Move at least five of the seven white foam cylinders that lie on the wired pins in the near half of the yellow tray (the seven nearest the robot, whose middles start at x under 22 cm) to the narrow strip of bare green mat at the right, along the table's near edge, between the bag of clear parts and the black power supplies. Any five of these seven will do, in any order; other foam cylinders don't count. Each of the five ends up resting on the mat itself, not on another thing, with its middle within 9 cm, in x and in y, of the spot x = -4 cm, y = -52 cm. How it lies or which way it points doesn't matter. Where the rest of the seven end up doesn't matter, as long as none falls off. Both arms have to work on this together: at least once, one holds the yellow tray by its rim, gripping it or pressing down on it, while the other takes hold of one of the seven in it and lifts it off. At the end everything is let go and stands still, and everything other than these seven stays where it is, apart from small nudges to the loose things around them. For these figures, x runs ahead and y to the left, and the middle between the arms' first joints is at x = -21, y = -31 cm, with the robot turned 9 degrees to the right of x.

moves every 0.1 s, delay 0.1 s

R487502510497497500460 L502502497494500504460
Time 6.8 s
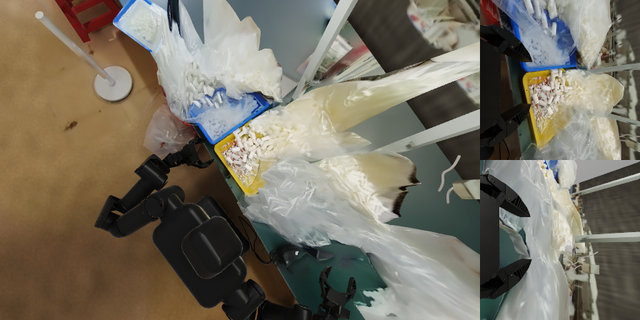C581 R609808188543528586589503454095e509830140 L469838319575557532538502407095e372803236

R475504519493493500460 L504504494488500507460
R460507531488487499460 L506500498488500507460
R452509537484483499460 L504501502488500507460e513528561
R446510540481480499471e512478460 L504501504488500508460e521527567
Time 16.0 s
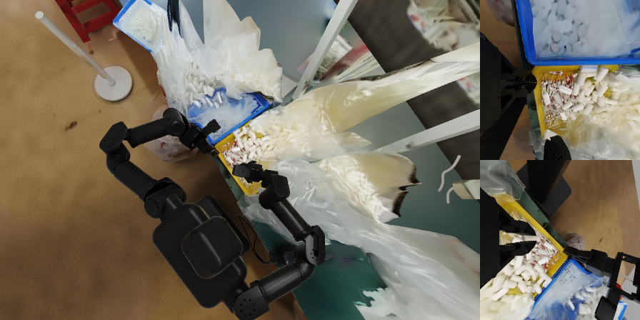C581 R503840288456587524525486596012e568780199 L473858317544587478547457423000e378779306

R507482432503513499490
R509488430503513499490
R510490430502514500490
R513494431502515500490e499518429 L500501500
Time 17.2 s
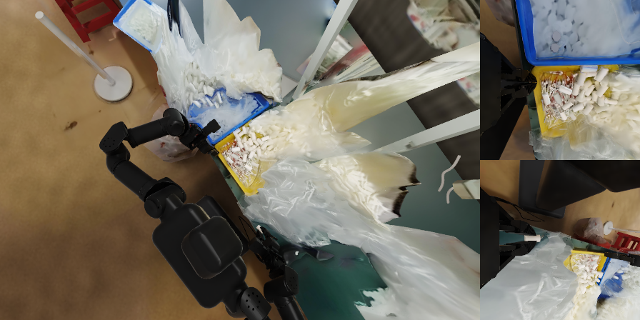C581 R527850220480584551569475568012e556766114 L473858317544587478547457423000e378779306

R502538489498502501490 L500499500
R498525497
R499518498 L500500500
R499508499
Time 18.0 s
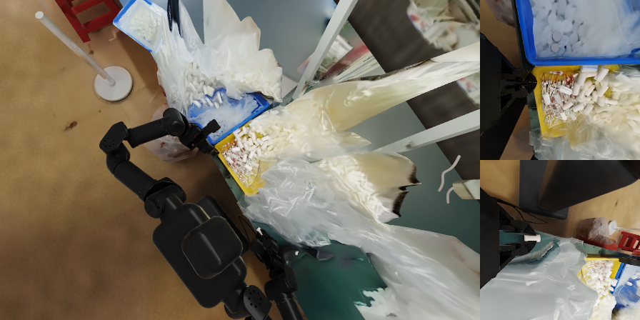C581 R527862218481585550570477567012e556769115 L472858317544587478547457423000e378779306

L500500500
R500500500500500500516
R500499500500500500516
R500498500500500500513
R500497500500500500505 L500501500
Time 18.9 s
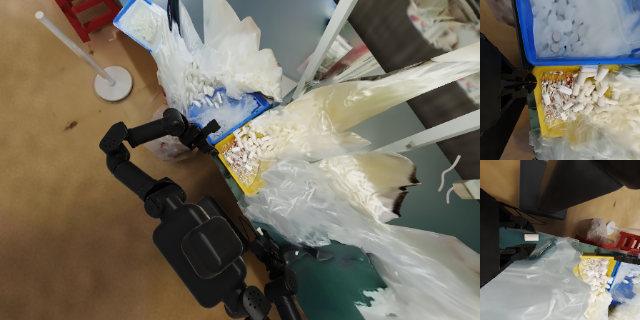C581 R526855218480585548572479566026e557767115 L472858317544587478547457423000e378779306

R472461547497511505500
R469470556495516506500e550548620 L500501500
R461475567492520508500e540549644 L500500500
R451474577489522510500e526544657
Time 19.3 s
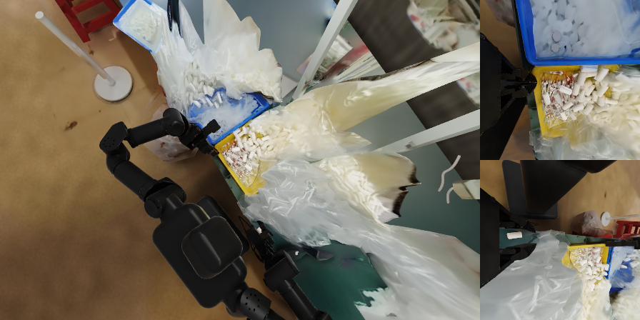C581 R519846232482585549584488552026e569776139 L472858317544587478547457423000e378779306

R448475587489525509500e511536660
R450478595489527508500e496527655
R464486592489532505500e484521632 L500501500
R481496581491535502500e476515602
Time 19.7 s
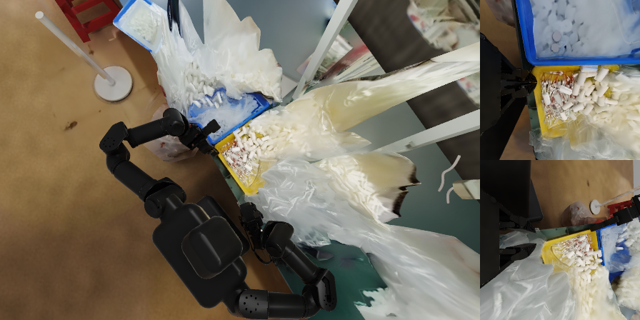C581 R506840259487586549597500525026e572786173 L472858317544587478547457423000e378779306

R498506563494535500500e477510564
R508510545497530500500
R516511539499528500500
R517512539499527501500
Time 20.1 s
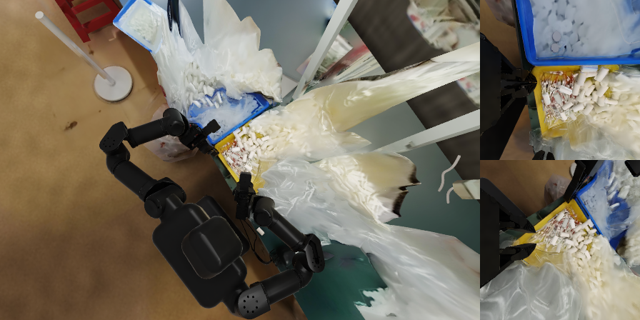C581 R509842282510589545598501478026e565790198 L472858317544587478547457423000e378779306

R519514539499525501500e485497528 L500500500
R519514541499523500500e485490530
R517513531499513499500
R510515520500504499500
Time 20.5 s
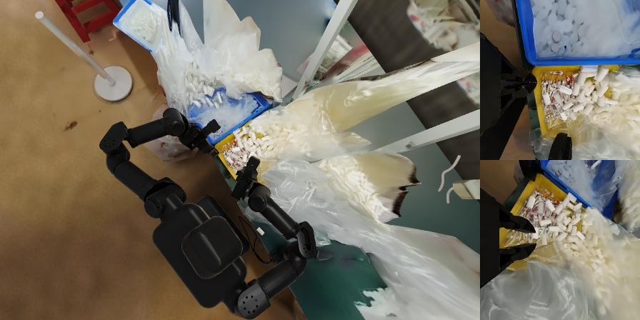C581 R516848297521589539587501450026e559791207 L472858317544587478547457423000e378779306

R506509510
R500503503e502491504
Re503491503
L500501500
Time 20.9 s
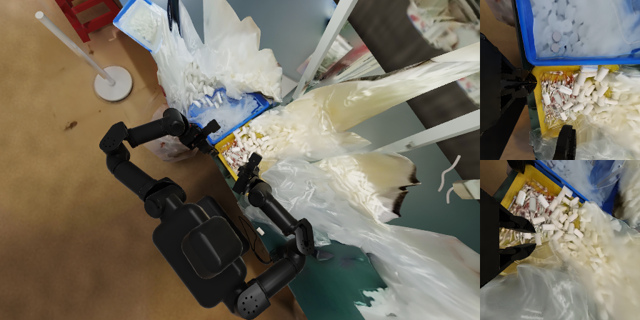C581 R519851299523589539586500449026e558790210 L472858317544587478547457423000e378779306

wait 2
L500502500
hold
L500501500
L500500500
hold
R503502506499500498528
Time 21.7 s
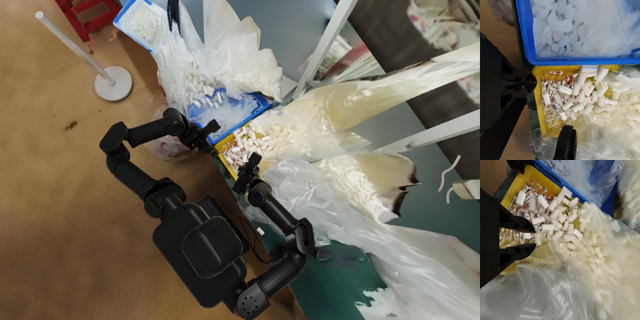C581 R518850299523589539586500450026e558789210 L472858317544587478547457423000e378779306

R506504511499501495528
R509511512500503493521 L500501500
R509518510500504491508e488495516
R506521504499502494500e492496511
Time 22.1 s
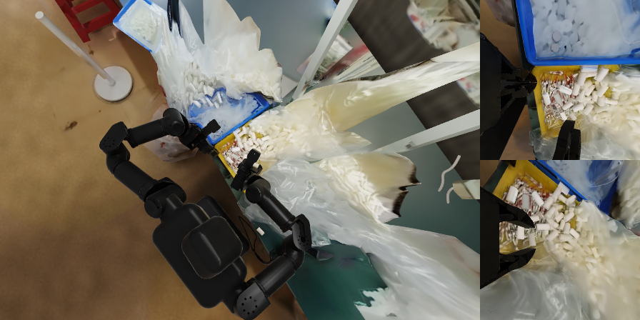C581 R520854303531587538585493447053e555788214 L472858317544587478547457423000e378779306

R505518501
R506515499
R503512499
R502506499
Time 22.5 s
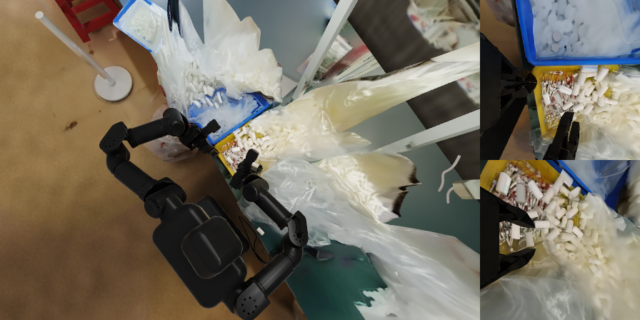C581 R521860304533586538585491448053e553788216 L472858317544587478547457423000e378779306

R501502500 L500500500
R501501500
hold
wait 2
R501500500500501500468
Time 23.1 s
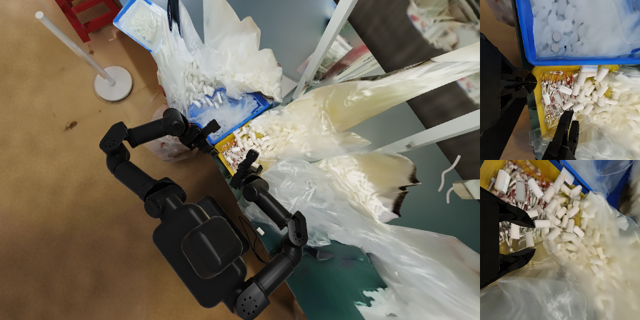C581 R521861304533586538585491448053e553789216 L472858317544587478547457423000e378779306

R501499500500501500468
R500499500500500500475
R500499500500500500490
R500500500500500500490
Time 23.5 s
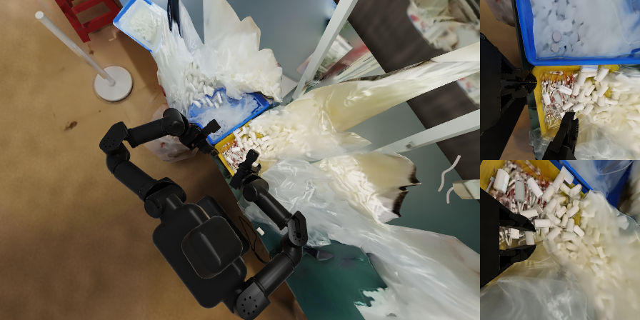C581 R522861304533586538584490447032e554788216 L472858317544587478547457423000e378779306

R500500500500500500490
R500486500
R500472500
R500453499500497501490
R500444496499494501490
R500439483499491501490
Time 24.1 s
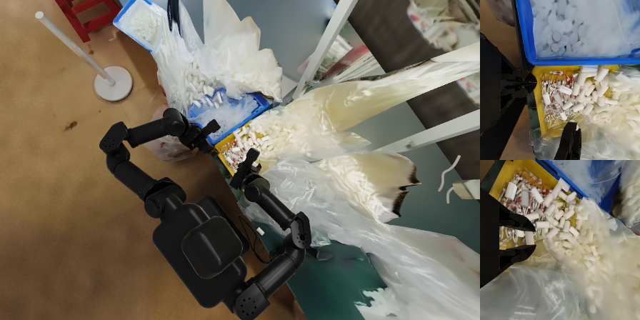C581 R521845302531588537586490450032e558781214 L472858317544587478547457423000e378779306

R498440469499489501490e528456481
R497454452499487501490e531459470
R496466441499486501490
R495483432497485502490
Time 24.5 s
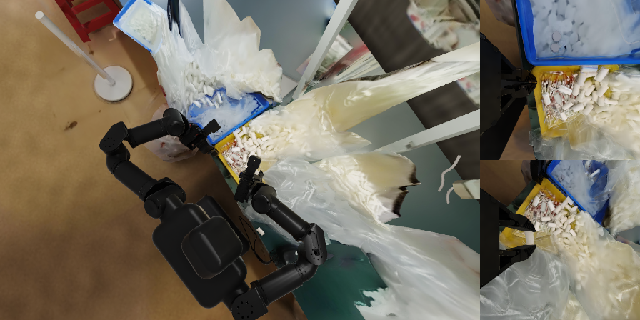C581 R520828287523589539593491464032e567768206 L472858317544587478547457423000e378779306

R496490431497485502490e524479450
R500498429496485502490e521477444
R506502429496484501490
R511507430496485501490 L500499500
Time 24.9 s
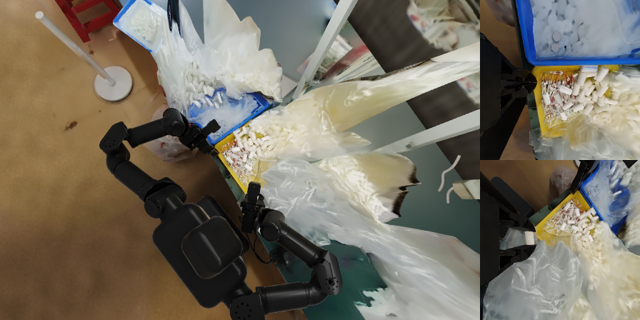C581 R519825255510592537599494488032e576761179 L472858317544587478547457423000e378779306

R515509431497485502490
R519512433497485502490e496497416 L500500500
R523514435496487501490
R525519437496488501490 L500501500
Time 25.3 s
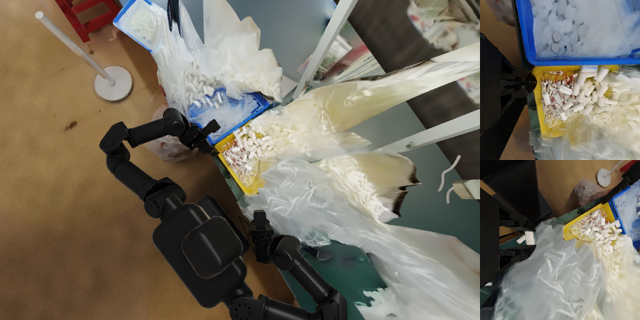C581 R526830227500594534599497511032e574760147 L472858317544587478547457423000e378779306

R526522439497488502490
R524532444497490502490
R522540448497491501490 L500500500
R513548460497493501490e463501455
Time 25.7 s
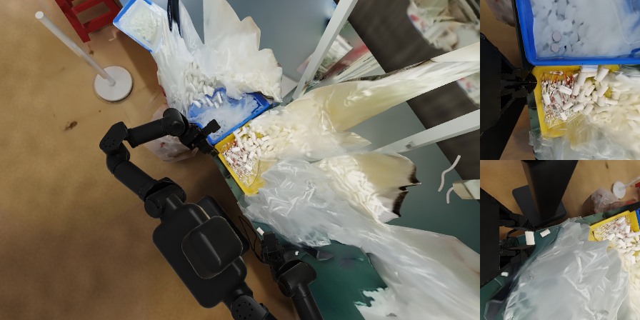C581 R536841207493595531597498525032e562761121 L472858317544587478547457423000e378779306

R507554468497494501490e475504473
R498551480497496502490e492508491 L500499500
R492545489497498503490
R492529496498500503490 L500500500
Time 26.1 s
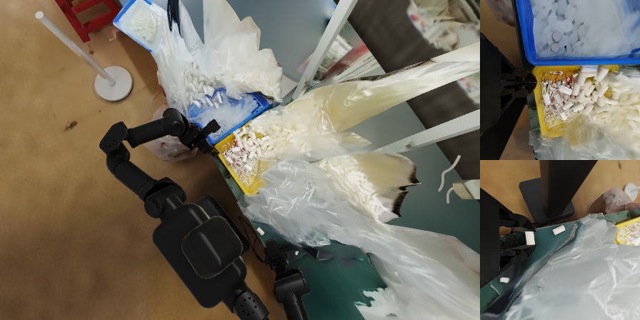C581 R538860200491595528595499531032e556763113 L472858317544587478547457423000e378779306

R497517499
R499508500 L500501500
R499503500
hold
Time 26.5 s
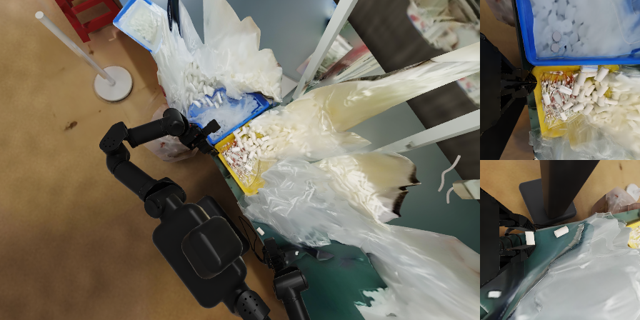C581 R537864200491596528595500530032e557765115 L472858317544587478547457423000e378779306

L500500500
hold
R499500500500500500515
R499499500500500500515 L500499500
R499498500500500500512
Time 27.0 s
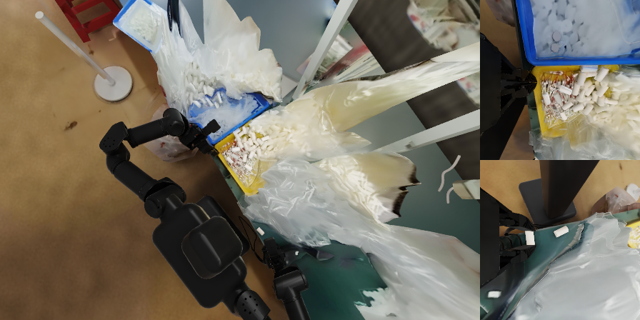C581 R537864200491596528595501530041e557765115 L472858317544587478547457423000e378779306

R500498500500500500505
R500482501 L500500500
R499467502 L500501500
R489460521501497499500
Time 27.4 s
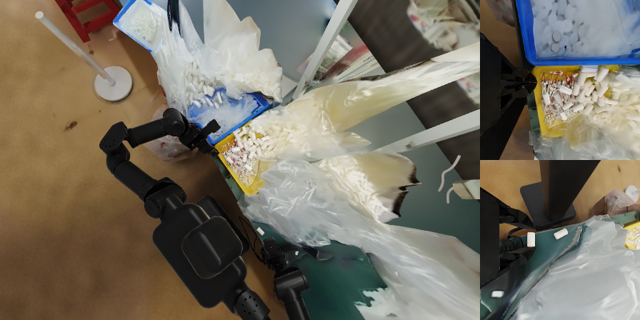C581 R536857200489596527595503530045e560765119 L472858317544587478547457423000e378779306

R478461537502495498500 L500502500
R468470552503491498500
R463480557502489499500 L500501500
R458489558502488500500
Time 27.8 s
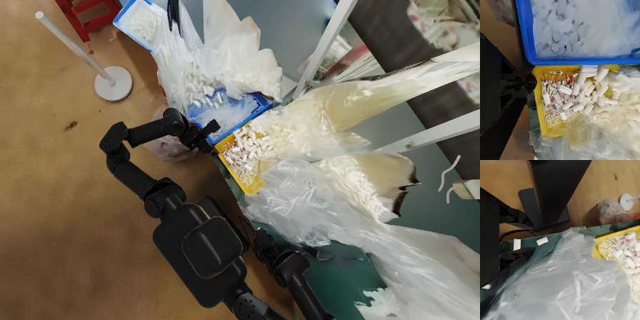C581 R522846218487595527592501539045e571768142 L473858317544587478547457423000e378779306

R458494557502489500500e512519596 L500500500
R459497557501488501500e499518592
R460498561501487502500 L500501500
R469498565501488501500
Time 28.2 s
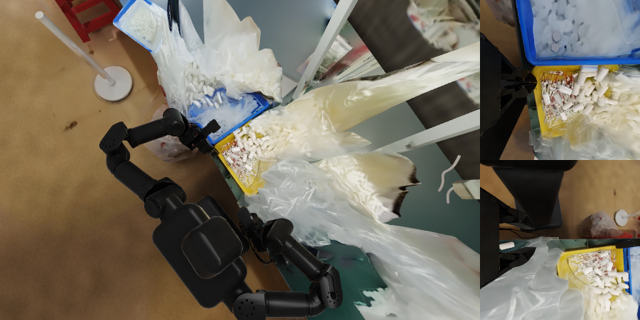C581 R505844242480595526583502555045e575773179 L472858317544587478547457423000e378779306

R477498569502488500500 L500501500
R492499572502489500500 L500502500
R501500573502490501500
R514502571501491501500e484484532 L500501500
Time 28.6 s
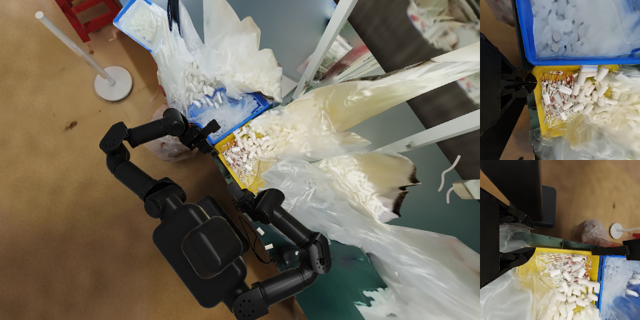C581 R500844267476594525573501568045e569773202 L473858317544587478547457423000e378779306

R521503567501491501500e488470526
R529508561501492498500 L500500500
R527514553500494498500 L500500500
R518520532 L500500500
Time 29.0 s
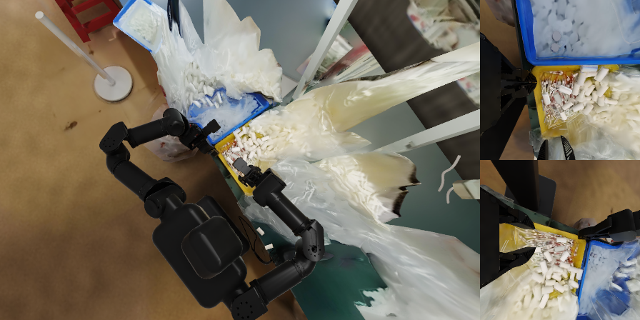C581 R508847295471593522563501578045e563768213 L473858317544587478547457423000e378779306

R512523515e493514505 L500500500
R504515504e498514501 L500501500
R499505500 L500501500
L500502500
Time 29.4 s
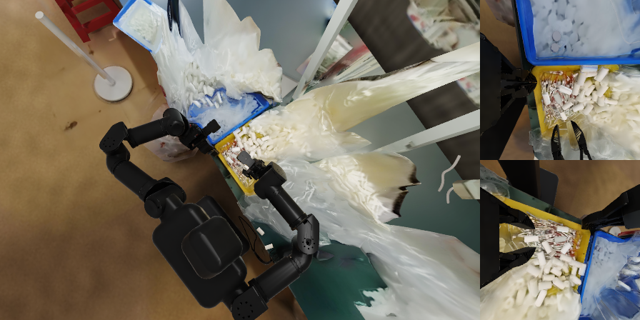C581 R511853299472593522563501578045e560770216 L473858317544587478547457423000e378779306

L500502500
L499501501
R501507501499497498491 L499500501
R501514501498494497491
R501517500498495497493
R503516500499497498500
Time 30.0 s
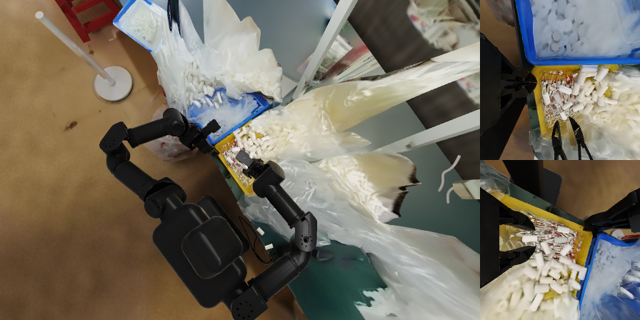C581 R511857299473595519559500581038e558770218 L473858317544587478547457423000e378779306

R501512499
R500510499e498512499 L499501501
R499505500e498510499
R498502499 L499502501
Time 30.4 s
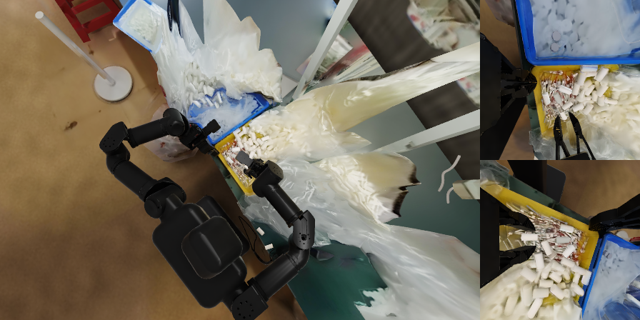C581 R512861299474595518557500582037e557772219 L473858317544587478547457423000e378779306

L499502501
hold
L499501500
hold
R500499499499500500470 L500501501
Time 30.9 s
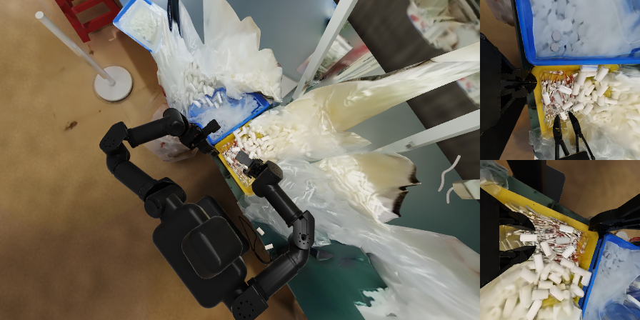C581 R512861299474595518557500582037e557773219 L473858317544587478546457423000e378779306

R500499499499500500470
R501499501500500499477
R500499501500500499493
R500499500500500500495
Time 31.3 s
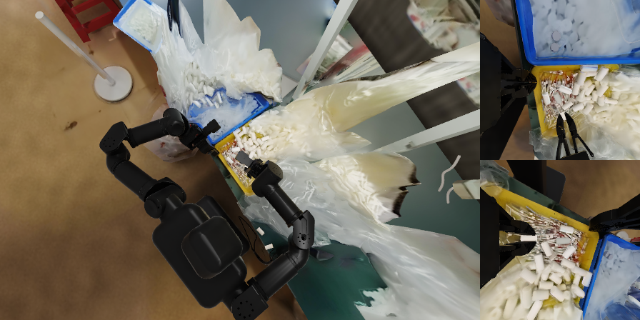C581 R512861299474595517557501582012e557773219 L473858317544587478546457423000e378779306

R500500500500500500495
R500500500500500500495 L499501500
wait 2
R500487500
R500473500
R499459489502501500490
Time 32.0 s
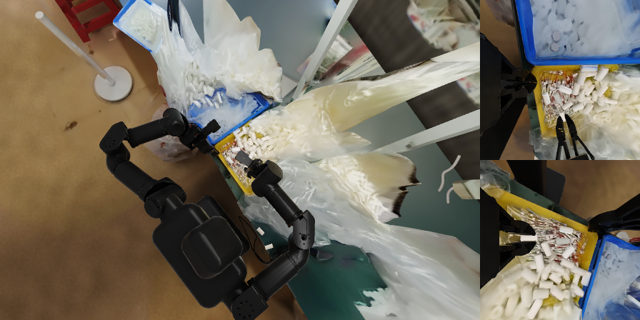C581 R511856299474595517558501582012e559771217 L473858317544587478546457423000e378779306

R497454477503503499490
R492459458504504499490e522505472
R488465445505504500490e521522467
R486477435505505501490 L500501501
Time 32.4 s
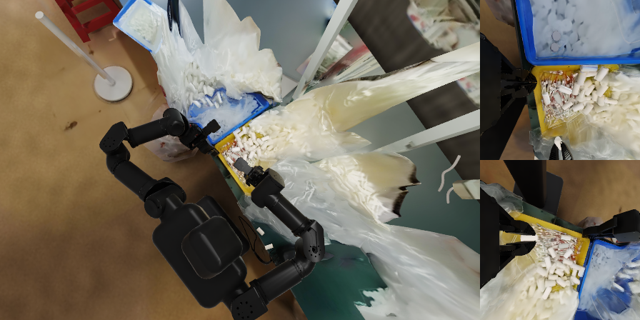C581 R510840283477595523563497577012e565770209 L473858317544587478546457423000e378779306

R487482436506505500490 L499502501
R494488434506505501490 L499502500
R507490431507508499490e529486440 L500502500
R518496426507509499490e530483419 L499501501
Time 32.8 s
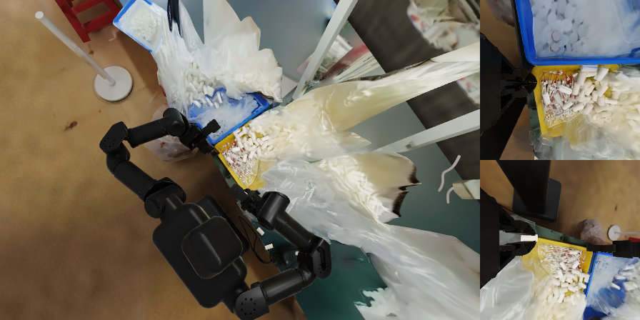C581 R507835261479593531569491572012e570778194 L473858317544587478546457423000e378779306

R529502431505507498490
R535507440505506499490 L500501500
R539509445506507499490 L500500500
R544513448505507499490e464471367 L499500501
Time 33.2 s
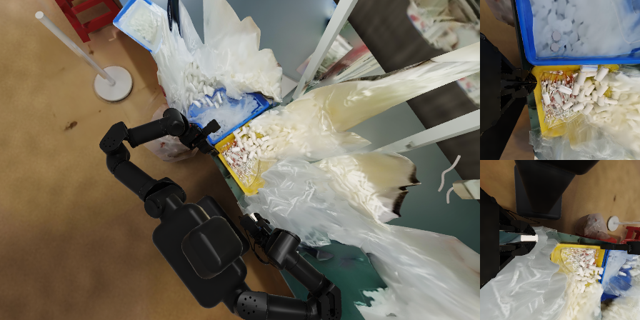C581 R522837233486589543577483561012e573773151 L473858317544587478547457423000e378779306

R545516449505506499490e440446370 L500501501
R548524445504506499490e426436388 L500501500
R551532438502505499490e422434411
R543543439499503500490e444449447
